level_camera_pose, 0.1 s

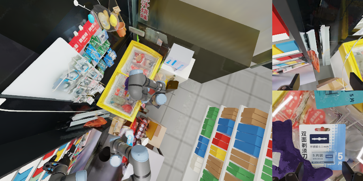R -39 1332 246, -18 98 9, 23 13 -96, 70. L -531 785 -346, -35 89 31, 63 -3 78, 87. Camera 1378, 0 99 17, 100 0 0
R490833311482598509523513404070 L367696164465589531563497578087

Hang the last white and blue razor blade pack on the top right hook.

R492835312481598509523513404070
